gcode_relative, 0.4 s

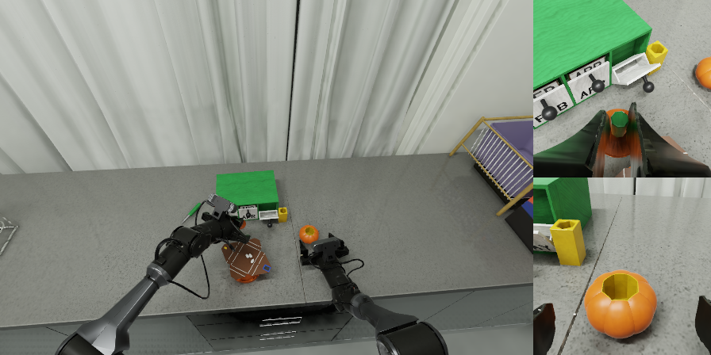R 369 -218 59, 94 17 -29, 18 -98 -1, 95. L 389 29 170, 63 -47 -61, -58 -81 2, 11. Camera -50 -27 854, 66 -4 -75, -7 -100 0

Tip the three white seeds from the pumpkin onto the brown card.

T1 G91 G1 X0.2 Y-26.2 Z21.1 A-3.1 B3.5 C-4.7 S96.4
T2 G91 G1 X2.4 Y-43.8 Z-16.2 A0.3 B-0.1 C-2.8 S0.0
